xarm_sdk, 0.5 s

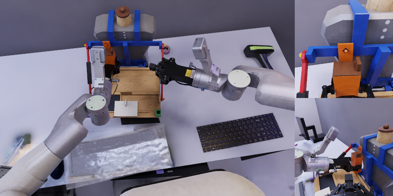R 457 -64 287, 53 84 -12, 84 -54 -7, 0. L 592 76 170, 92 -21 -34, -22 -98 1, 46. Camera 124 29 848, 38 -9 -92, -22 -98 0
right.set_servo_cartesian([457.1, -63.8, 286.9, -149.6, -82.2, 27.3])
right.set_gripper_position(0)
left.set_servo_cartesian([592.1, 75.7, 170.3, 178.1, -70.3, -11.0])
left.set_gripper_position(558)

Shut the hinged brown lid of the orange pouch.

right.set_servo_cartesian([457.2, -63.7, 287.0, -149.3, -82.3, 27.0])
left.set_servo_cartesian([591.9, 75.9, 168.9, 179.6, -70.3, -11.9])
left.set_gripper_position(791)
